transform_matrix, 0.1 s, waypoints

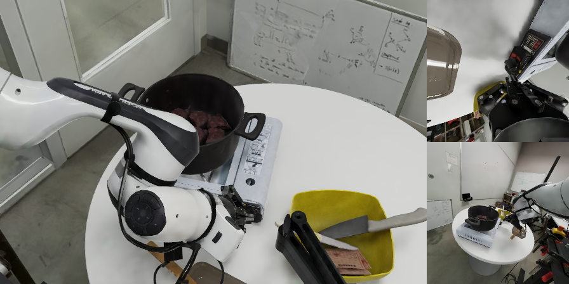R 584 -73 77, 68 -12 -73, 65 58 50, 1. Camera 87 -369 941, 53 41 -74, 61 -79 0
matrix: -0.358 0.645 0.675 0.584 0.807 0.578 -0.125 -0.073 -0.471 0.500 -0.727 0.077; gripper: 0.001

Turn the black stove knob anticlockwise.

matrix: -0.355 0.655 0.667 0.595 0.809 0.572 -0.132 -0.067 -0.468 0.493 -0.733 0.058; gripper: 0.000
